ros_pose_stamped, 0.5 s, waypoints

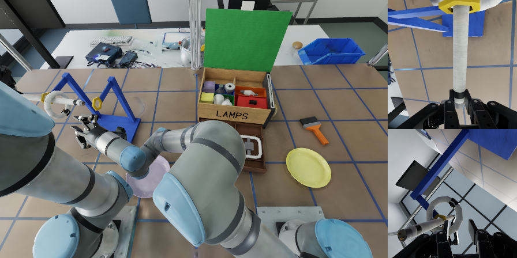R 375 461 232, 51 86 -4, -66 37 -65, 38. L 457 686 298, 36 12 -92, -93 13 -34, 19. Camera 1 -5 750, 55 3 -83, 1 -100 -2
right_pose: {position: {x: 0.3745, y: 0.4613, z: 0.2318}, orientation: {x: -0.551, y: 0.464, z: 0.112, w: 0.685}}
right_gripper: {position: 0.0375}
left_pose: {position: {x: 0.4570, y: 0.6860, z: 0.2975}, orientation: {x: -0.655, y: 0.730, z: -0.076, w: 0.178}}
left_gripper: {position: 0.0194}

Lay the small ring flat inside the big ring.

right_pose: {position: {x: 0.3810, y: 0.4954, z: 0.2319}, orientation: {x: -0.548, y: 0.421, z: 0.119, w: 0.713}}
right_gripper: {position: 0.0376}
left_pose: {position: {x: 0.4569, y: 0.6859, z: 0.2977}, orientation: {x: -0.655, y: 0.731, z: -0.075, w: 0.178}}
left_gripper: {position: 0.0000}
